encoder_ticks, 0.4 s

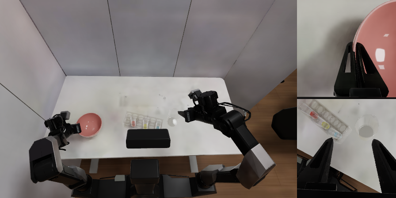R joints 29 80 -90 56 3 9, 250 -190 289, 56 40 -73, 40 -90 -19, 53. L joints 24 85 -24 -13 -23 10, 286 387 64, 69 -11 -72, 2 -98 17, 6. Camera -111 6 965, 53 -3 -84, -2 -100 3
2372,2953,1019,2680,2087,2154,53,2319,3016,1771,1895,1789,2156,6

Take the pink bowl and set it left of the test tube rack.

2372,2953,1019,2680,2087,2154,54,2320,3016,1774,1895,1788,2157,31
